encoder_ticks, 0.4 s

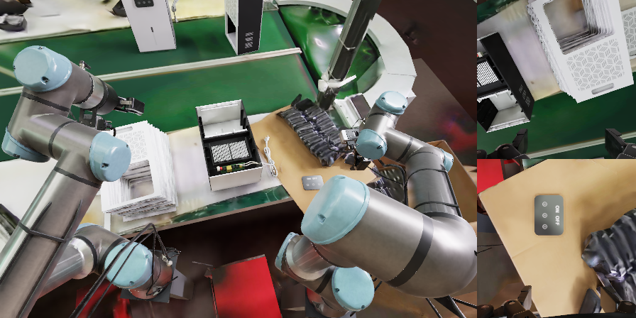R joints 63 -92 120 -118 -90 55, 442 -378 143, 0 0 -100, 99 15 0, 80. L joints 72 -126 113 -104 -82 -15, 376 360 412, 47 -1 -89, 2 100 0, 88. Camera -91 6 1000, 50 3 -87, 9 -100 1
2767,996,3416,708,1024,2673,80,2864,615,3330,870,1112,1878,88

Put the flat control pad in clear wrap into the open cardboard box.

2809,914,3471,736,1024,2710,80,2864,615,3330,870,1112,1878,88
